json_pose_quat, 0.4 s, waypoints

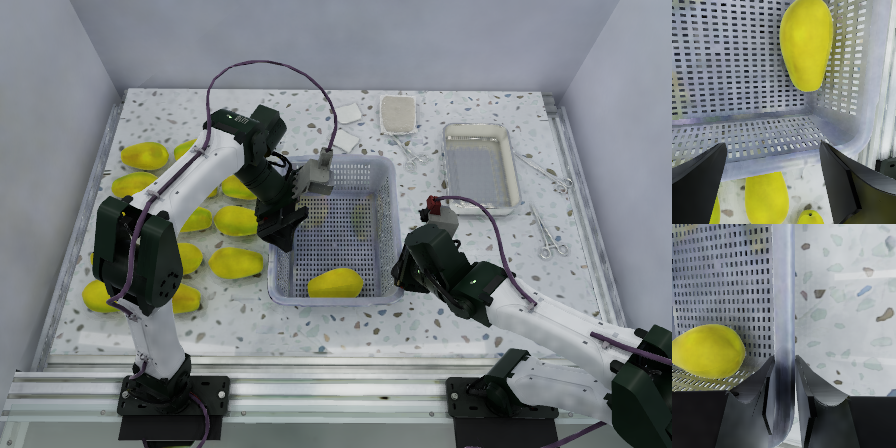R 221 -119 96, 65 26 -71, 2 -94 -33, 14. L 278 94 149, -22 -56 -80, -96 -2 28, 74. Camera -159 7 962, 49 0 -87, 1 -100 0
{"right": {"position": [0.221, -0.119, 0.096], "rotation": [0.160, -0.924, 0.051, -0.345], "gripper": 0.014}, "left": {"position": [0.278, 0.094, 0.149], "rotation": [0.296, 0.706, -0.634, 0.108], "gripper": 0.074}}

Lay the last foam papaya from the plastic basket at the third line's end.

{"right": {"position": [0.222, -0.119, 0.096], "gripper": 0.000}, "left": {"position": [0.267, 0.035, 0.110], "rotation": [0.430, 0.708, -0.560, 0.011], "gripper": 0.073}}
